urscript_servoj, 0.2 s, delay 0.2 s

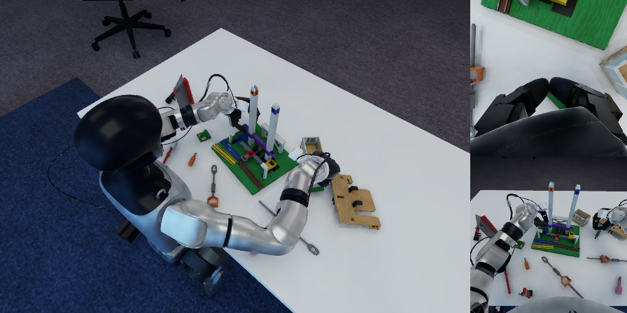R joints -52 -59 51 13 -6 27 27, 367 -210 57, -15 23 -96, 98 15 -12, 0, tips -11 82 124, -10 90 122, -49 43 59. L joints -56 18 -35 27 23 40 -31, 397 41 63, -19 -51 -84, 98 -18 -10, 21, tips 7 67 126, 8 96 132, 46 40 57. Camera -106 -358 794, 43 39 -81, 67 -74 0
servoj([-0.9020, -1.0282, 0.8919, 0.2242, -0.1064, 0.4766, 0.4642]) # right
rq_move(255) # right
set_thumb([-0.011, 0.082, 0.124]) # right
set_index([-0.010, 0.090, 0.122]) # right
set_middle([-0.049, 0.043, 0.059]) # right
servoj([-0.9858, 0.3176, -0.6082, 0.4690, 0.3936, 0.6973, -0.5448]) # left
rq_move(200) # left
set_thumb([0.007, 0.067, 0.126]) # left
set_index([0.008, 0.096, 0.132]) # left
set_middle([0.046, 0.040, 0.057]) # left

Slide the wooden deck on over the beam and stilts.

servoj([-0.8677, -1.1560, 0.9568, 0.2205, -0.3012, 0.2699, 0.2926]) # right
set_index([-0.010, 0.090, 0.123]) # right
rq_move(184) # left
set_thumb([0.006, 0.068, 0.125]) # left
set_index([0.008, 0.095, 0.132]) # left
